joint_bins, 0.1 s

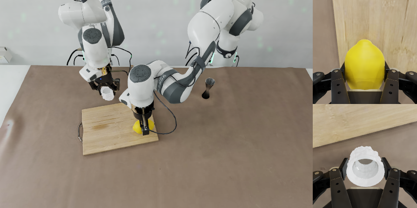R joints 8 -12 12 -151 3 140 19, 389 -262 51, 0 -1 -100, -2 -100 1, 65. L joints -32 45 -18 -69 15 114 29, 580 -78 51, 1 0 -100, -97 -23 -1, 58. Camera 1048 -27 883, -58 1 -81, 0 100 1

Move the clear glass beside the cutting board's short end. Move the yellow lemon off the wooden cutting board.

128 127 127 128 128 127 128 71 128 127 128 127 128 128 128 52
